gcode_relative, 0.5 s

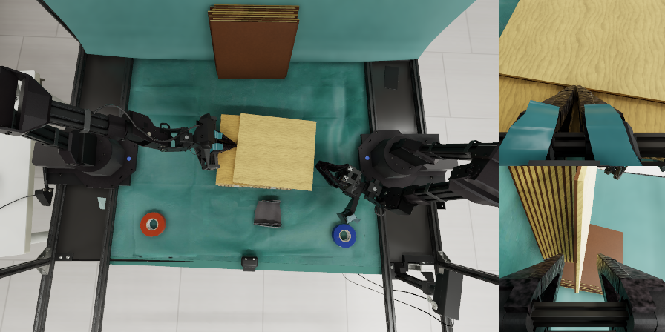R -36 -216 87, 47 87 -12, -1 15 99, 34. L 25 50 90, 7 -86 -51, -100 -8 -1, 0. Camera -162 16 794, 17 -2 -98, 0 -100 2

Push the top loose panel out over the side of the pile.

T1 G91 G1 X0.0 Y0.0 Z0.0 A0.0 B0.0 C0.0 S34.6
T2 G91 G1 X0.3 Y4.2 Z3.5 A-0.3 B0.1 C0.6 S0.3
